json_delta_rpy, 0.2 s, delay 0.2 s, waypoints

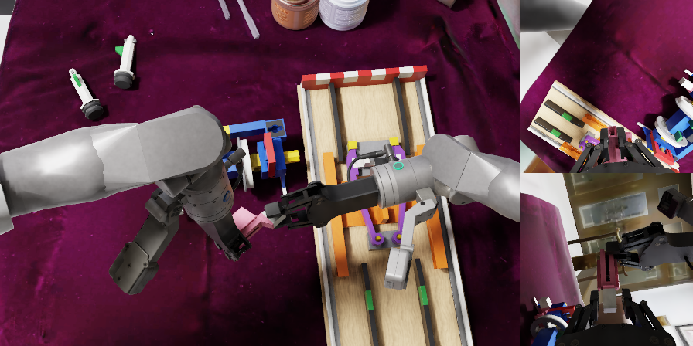R 360 5 232, -28 96 -7, 16 12 98, 28. L 313 66 239, -16 -12 -98, 67 71 -20, 11. Camera 126 13 1113, 32 2 -95, 6 -100 0

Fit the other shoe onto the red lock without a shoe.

{"right": {"position": {"x": -2.2, "y": 4.7, "z": -1.4}, "rotation": {"roll": -0.5, "pitch": -0.4, "yaw": 0.1}}, "left": {"position": {"x": -0.5, "y": 0.4, "z": -0.4}, "rotation": {"roll": 0.1, "pitch": 0.0, "yaw": 0.0}, "grip": 0.00}}
